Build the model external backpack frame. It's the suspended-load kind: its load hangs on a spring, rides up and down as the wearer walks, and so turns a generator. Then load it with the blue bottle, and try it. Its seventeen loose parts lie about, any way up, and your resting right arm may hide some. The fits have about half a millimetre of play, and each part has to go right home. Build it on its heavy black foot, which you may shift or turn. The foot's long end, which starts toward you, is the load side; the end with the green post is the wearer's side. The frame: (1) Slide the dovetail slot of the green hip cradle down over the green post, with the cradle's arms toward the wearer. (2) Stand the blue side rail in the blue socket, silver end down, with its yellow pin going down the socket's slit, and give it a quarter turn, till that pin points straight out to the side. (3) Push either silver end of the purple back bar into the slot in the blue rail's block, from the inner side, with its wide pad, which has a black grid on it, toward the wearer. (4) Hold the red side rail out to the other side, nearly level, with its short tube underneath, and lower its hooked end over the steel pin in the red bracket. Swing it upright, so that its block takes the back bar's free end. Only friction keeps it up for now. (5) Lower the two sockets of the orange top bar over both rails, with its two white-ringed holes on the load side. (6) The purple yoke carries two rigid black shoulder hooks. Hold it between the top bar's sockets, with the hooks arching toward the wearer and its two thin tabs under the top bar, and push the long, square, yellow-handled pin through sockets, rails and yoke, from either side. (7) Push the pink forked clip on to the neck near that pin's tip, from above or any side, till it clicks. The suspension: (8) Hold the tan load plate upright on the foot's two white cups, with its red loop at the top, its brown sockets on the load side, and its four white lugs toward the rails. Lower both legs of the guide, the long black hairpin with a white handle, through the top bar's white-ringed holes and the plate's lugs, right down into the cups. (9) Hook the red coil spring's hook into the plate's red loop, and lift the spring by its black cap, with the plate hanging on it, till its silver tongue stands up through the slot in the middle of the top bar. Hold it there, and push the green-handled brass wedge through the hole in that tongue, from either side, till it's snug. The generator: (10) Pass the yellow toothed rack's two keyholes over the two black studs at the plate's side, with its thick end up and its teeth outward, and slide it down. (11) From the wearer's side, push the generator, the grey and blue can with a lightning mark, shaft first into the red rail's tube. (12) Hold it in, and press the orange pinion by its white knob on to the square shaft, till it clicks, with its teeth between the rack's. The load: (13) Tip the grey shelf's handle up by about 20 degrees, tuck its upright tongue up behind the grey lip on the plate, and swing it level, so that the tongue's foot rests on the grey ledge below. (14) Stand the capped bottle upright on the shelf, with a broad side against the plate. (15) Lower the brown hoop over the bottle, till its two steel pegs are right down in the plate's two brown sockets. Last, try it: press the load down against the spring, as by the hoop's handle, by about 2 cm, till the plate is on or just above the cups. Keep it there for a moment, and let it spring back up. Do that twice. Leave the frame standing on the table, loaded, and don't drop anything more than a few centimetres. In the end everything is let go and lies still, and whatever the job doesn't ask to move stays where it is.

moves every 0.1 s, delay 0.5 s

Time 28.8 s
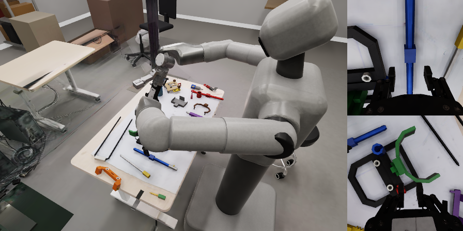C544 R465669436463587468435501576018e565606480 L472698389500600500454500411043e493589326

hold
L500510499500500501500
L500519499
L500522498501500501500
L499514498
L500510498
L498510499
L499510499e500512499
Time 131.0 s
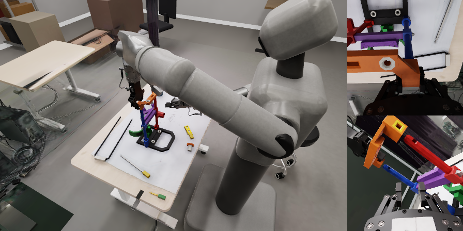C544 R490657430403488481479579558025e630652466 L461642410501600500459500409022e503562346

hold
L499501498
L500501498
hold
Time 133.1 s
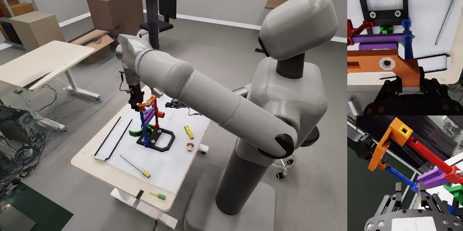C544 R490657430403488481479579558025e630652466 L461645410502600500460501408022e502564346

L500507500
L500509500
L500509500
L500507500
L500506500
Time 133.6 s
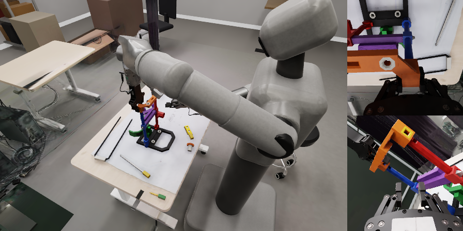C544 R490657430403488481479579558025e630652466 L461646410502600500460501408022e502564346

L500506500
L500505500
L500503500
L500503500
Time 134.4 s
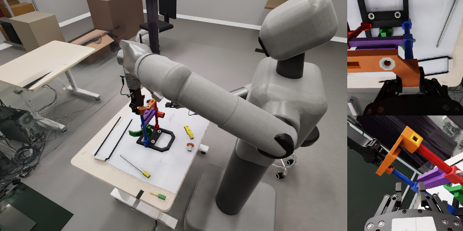C544 R490657430403488481479579558025e630652466 L461650410502600500460501408022e501566346

L500503500
L500503500
L501503500
L501503499
L501503500
L501503500
L501505500
L501506500
L501506499
L501506499
L502506499
L502506499
L502506499
L502506499
L502506499
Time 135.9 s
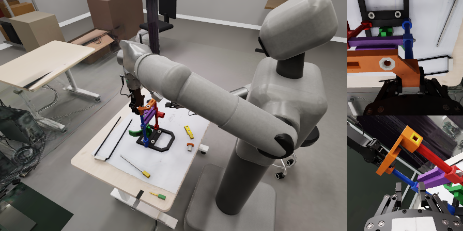C544 R490657430403488481479579558025e630652466 L461650410502600500460501408022e501566346

L502506499
L502506499
L502506499
L502506499
L502506499
L502506499
L502506499499500500514
L502506499499500500512
L502505499500500499510
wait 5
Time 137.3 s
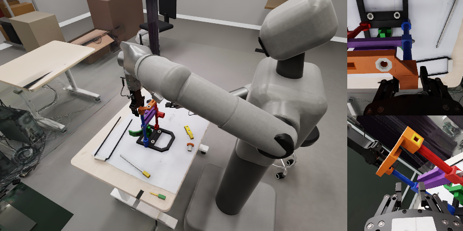C544 R490657430403488481479579558025e630652466 L461652410501600500460501408032e501566346

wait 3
R497503513503504495500 L500488500
R494506526506508489500 L499475501
R491506529507509488506 L496465502
R490508527507509488506 L496465502
R488512525507509488506 L497479502
R487514525508508489500 L498492502
R486515523507508489505
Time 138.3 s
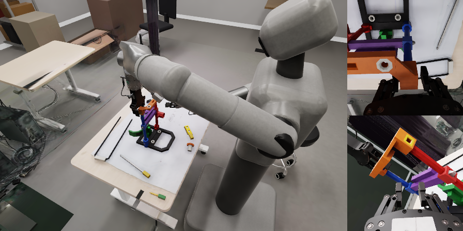C544 R490659434401495485486579560025e630652467 L462649409503600500460501408032e501566345

R487518524507509488500
R487517523507509488506
R487517523507509488500e477509492
R487516524507509488505e475509491
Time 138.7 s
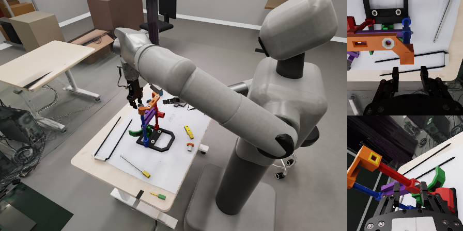C544 R486665445401514499510572569031e627650470 L460639410502600501460501408032e503562345

R487515525507509488500
R487513526507509488500
R488512525507509488500
R488511526507509488500
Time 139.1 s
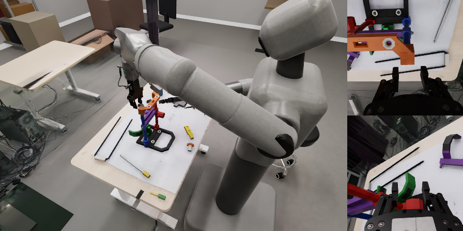C544 R481673456406532514532560573037e619652469 L461639410502600500460501408032e503562346

R488511526507509487500
R487511526507509487500
R486510526507509488500
R484511524507509488500
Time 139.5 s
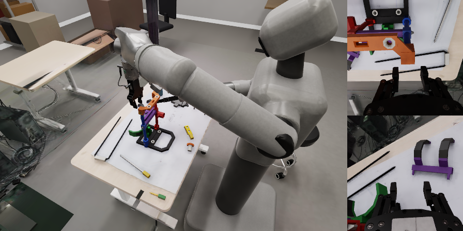C544 R477681466417547530552545573041e608654467 L461639410502600500460501408032e503562346

R484511520506508490500e463496483
R486508513504505493500e473497484
R489509509502504494500
R490508508503504495500
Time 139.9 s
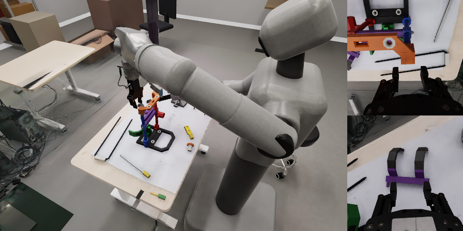C544 R473686478432558546568525569041e595653464 L461639410502600500460501408032e503562346

R490506506503503496500
R491506504502502497500
R493504504
R494503502501501498500
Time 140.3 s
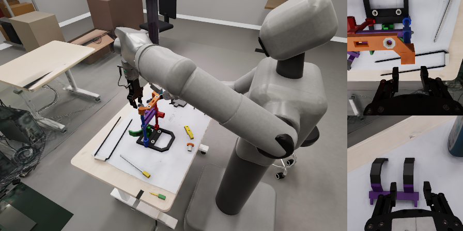C544 R468691485445562557577510563041e583652459 L461639410502600500460501408032e503562346

R495503502501502498500
R494503502501501498500
R494503503501501498500
R495502502
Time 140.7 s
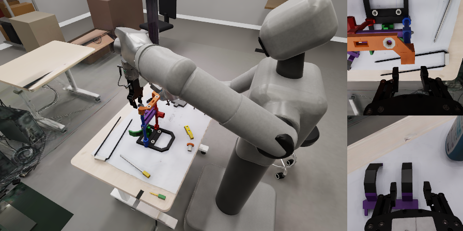C544 R465694488451563561580504560041e576649456 L461639410502600500460501408032e503562346

R496500499
R498500499
R499499499
R499499499
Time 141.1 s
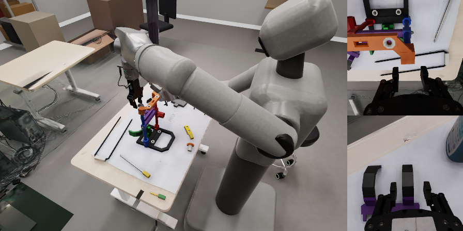C544 R464696490455563563581501558041e573648455 L461639410502600500460501408032e503562346

R499499499
hold
hold
hold
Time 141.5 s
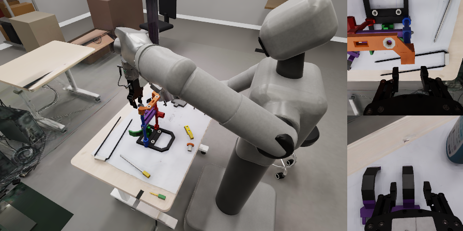C544 R463696490455563563582500558041e571647454 L461639410502600500460501408032e503562346

R494506506
R490512512
R492512514
R495507508
R495506506
R494506506
R496506507
R497504505
R497504504
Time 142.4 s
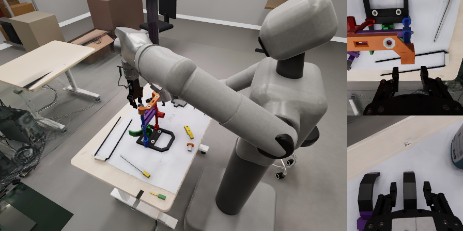C544 R460700494455563563581500558041e568644453 L461639410502600500460501408032e503562346

R496504503
R496504504
R497504504
R498502503
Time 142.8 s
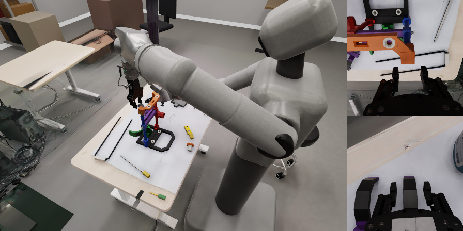C544 R458702496455563563581500558041e565642452 L461639410502600500460501408032e503562346

R499500501501500500460
R499499499501500500460
R500500499500500500472e498496503
R500501500500501500481e498496503
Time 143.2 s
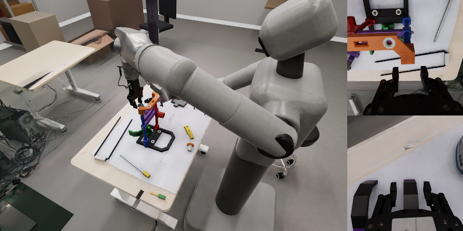C544 R457704498455563563581500558041e563641451 L461639410502600500460501408032e503562346

R501500502501500499481
R501501501500500499481
hold
hold
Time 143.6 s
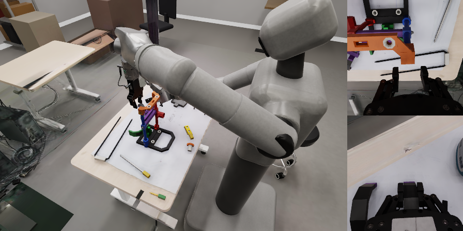C544 R456704498455563563581500558020e562640451 L461639410502600500460501408032e503562346

hold
hold
hold
hold
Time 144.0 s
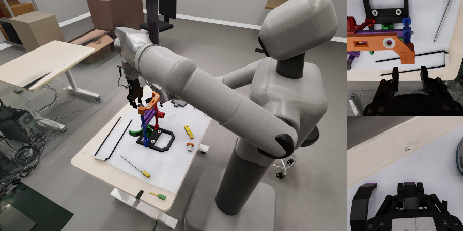C544 R456704498455563564581500558020e562639452 L461639410502600500460501408032e503562345

R500491500 L502499495503493499500
R500480500 L503498490505486497500
R498473500 L503498486506483496500
R498473500 L504499487506482496500
R499484500 L504500486506483496500
R499494501 L504501486506483496500
L504502486506482496500
L505503486506483496500
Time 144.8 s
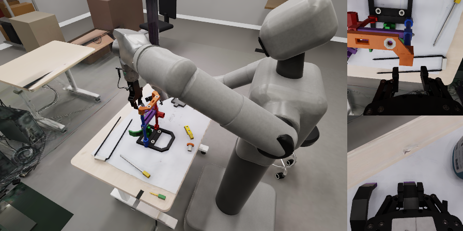C544 R457700498456563563582499558020e563639454 L461639408504600506473507404032e503560340

L505505486506483496500e498505466
L505506486506482496500e497509465
L506507489506483496500
L506507488506483496500
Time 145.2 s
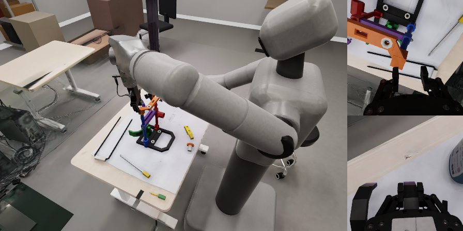C544 R456694498455563563581499558020e564639456 L463639403507598516499516401032e503557329

L505508487506483496500e501513466
L505509486506483496500e500518465
L507510489507483495500
L507511489507483495500
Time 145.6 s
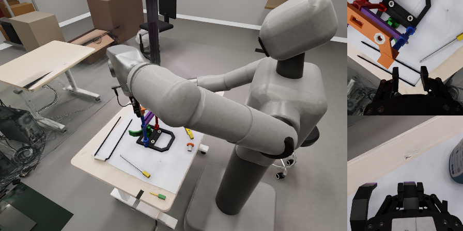C544 R456694498455563563581499558020e564639456 L464641398506596526525524406032e503558316

Re500496505 L506512488506483496500
Re500496505 L505512487506483496500e506522468
R499497501 L505512487506483496505e506525468
R499498500 L506513488507482496505
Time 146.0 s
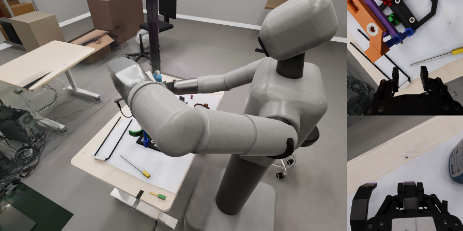C544 R456694498455563563582499558020e564639456 L466644393503594535549529418032e503563304

L507514488507483496500
L507515488506483496500
L506517487506482495500
L507517487506483495500e512523477
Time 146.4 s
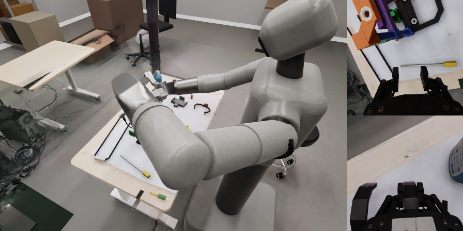C544 R457695498456563563582500558020e564638457 L467649388497590543570533436033e506569293

L506518486506483495500e513524478
L507518488506483496500
L506518487506483496500
L507519487506483496500
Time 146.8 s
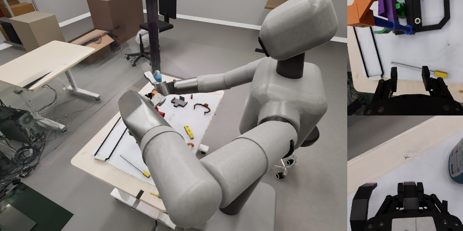C544 R456695498455563564582499558020e564638457 L468654384490586550585534460037e510576282

L506520486506482496500
L507521487506483495500
L507523486505483495500
L506523486505483495500
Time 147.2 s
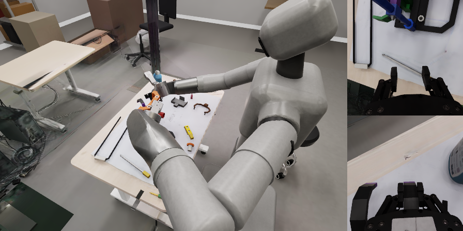C544 R456694498455563564582499558020e564638457 L470660379481582554594531485037e515584275

L507524487506483495500
L507525486506482496500
Re500496504 L508527486505483495500
Re500496505 L508528486505483495500
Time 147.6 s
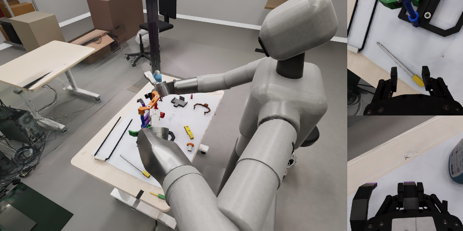C544 R456694498455563564582499558020e564638457 L471668374471578555596527513037e520589269

R501498503 L507528486506483496500
R501499503 L509530486506483495500
L508530487505484495500
L507527489503487496500
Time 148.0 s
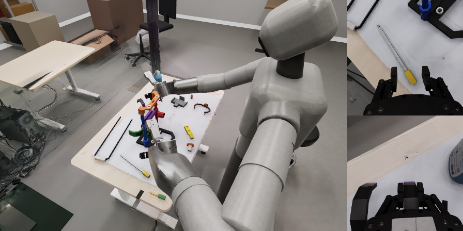C544 R456695498455563563582500558020e564638457 L472677369461575553590519539037e523593267

L506522491502490497500e497511503
L504512495501495498500e501509500
L503510496502495498500
L500510495502494499500
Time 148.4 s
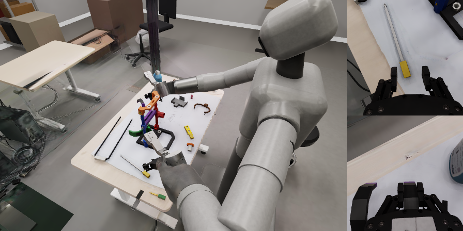C544 R456694498455563563582500558020e564637458 L474687364452573549578510562037e523595267

L502511495501495499500
L502509496501496499500
L502508496501496499500
L502508496501496499500
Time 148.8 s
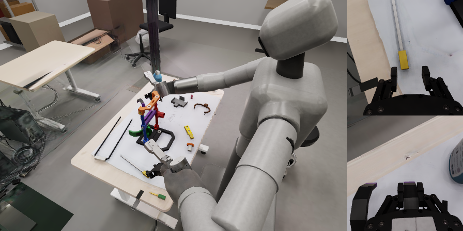C544 R456694498455563563582500558020e564637458 L475694361449573545570505572037e521598268

L502508497501496499500
L502508497501497499500
L502505498
L501503498
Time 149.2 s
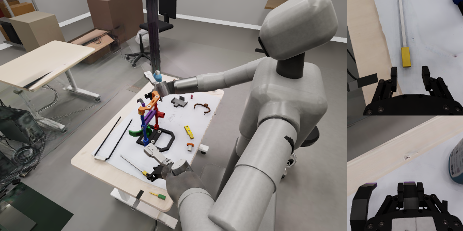C544 R456694498455563564582500558020e564637458 L475697360446572543565502576037e520599269

hold
hold
hold
hold
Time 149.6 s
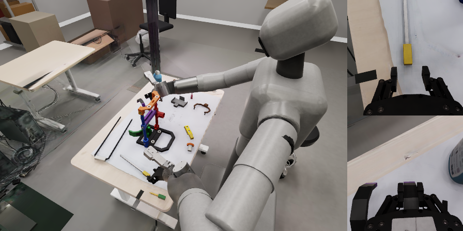C544 R456694498455563563582500558020e564637458 L476700359445572542561500579037e519601270

L495508505500499500500
L490514509
L489514510
L492509506
L494507505
L494507505499500500500
L494506505
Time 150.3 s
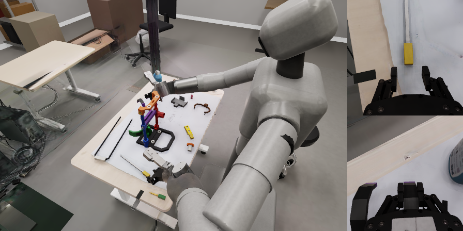C544 R456694498455563563582500558020e564637458 L475702359445573541560500580037e517602272

L495505504
L495505503
L496504504
L495504504
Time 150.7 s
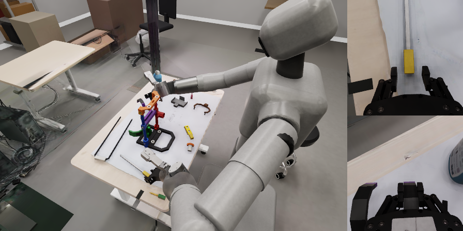C544 R456694498455563563582500558020e564637458 L472707362445573541560500580037e513604276

L496504504
L497502502500500500463
L499500501500500500463
L499499501500500500475
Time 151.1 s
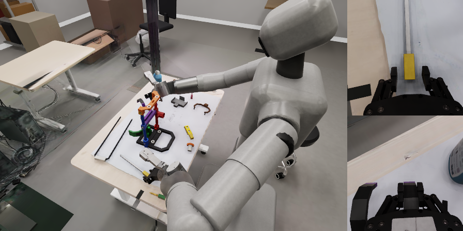C544 R456694498455563563582500558020e564637458 L470709363445573540560501580037e511605279

L499499501500500500485
L499499501500500500485
L499499501500500500485
L499499500
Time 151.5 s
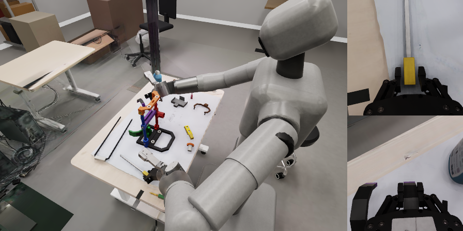C544 R456694498455563563582500558020e564637458 L469710364445573540560501580020e510606280

L500500500
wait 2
R511480503499495499490 L500485500
R521460506498490498490 L500470500
R527451506497487498490 L496463500499504507490
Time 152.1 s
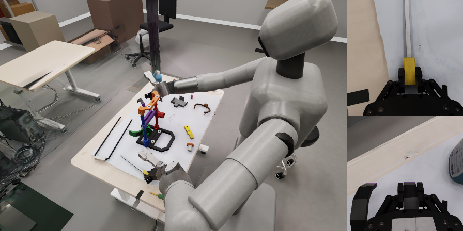C544 R456694498455563563582500558020e565637460 L469710364445573540560501580016e510606280

R527456497496484497490 L495464498498507512490
R524464489497484498490 L497475495497508512490
R522470486497485498490e530500518 L496481495497508512490
R516482486498489498490e520502509 L497488496498505509490
R514484484498490499490 L497488496498505509490
R517484476497487497490 L496486496498507511490
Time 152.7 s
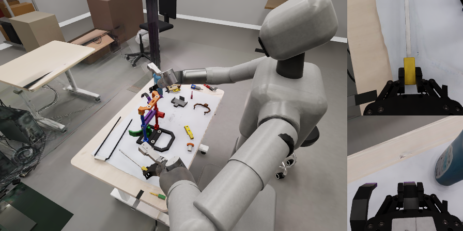C544 R465681499449568553571499570020e576637471 L468700364443570542563506577016e513602276

R514484481498489498490 L496489496498505509490
R513484480498489498490 L496489496498505508490
R514486473497487497490 L494486497498506510490e512501491
R512485476498489498490 L494488495498505509490e511501491
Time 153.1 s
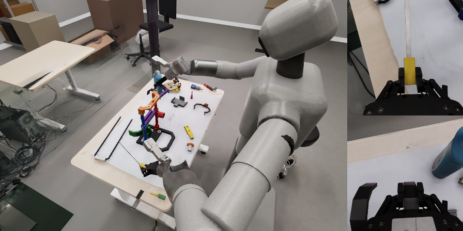C544 R473670493443572539556500583020e587636479 L466692363437562546569520569016e517600272

R511485475498490498490 L495490495498505509490
R510484471498488498490e505479514 L494488495498506510490
R509483471498488499490e505474516 L493488495498505509490
R509483474499489498490 L492488495498505510490
